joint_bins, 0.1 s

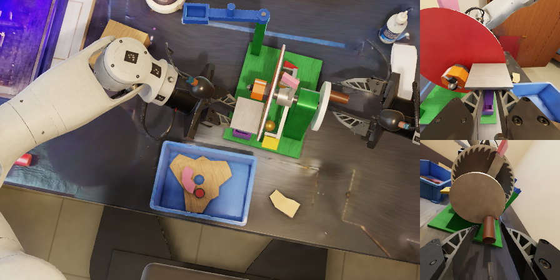R joints -48 -33 24 -65 33 -46 48, 465 -185 109, 27 91 -33, 86 -8 50, 49. L joints 41 -44 -17 -86 -42 2 -53, 383 -14 120, -9 -88 -46, -100 8 2, 18. Camera 107 1 1068, 23 4 -97, 18 -98 0

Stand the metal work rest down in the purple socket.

128 128 128 128 128 128 128 156 128 127 128 130 128 127 128 0
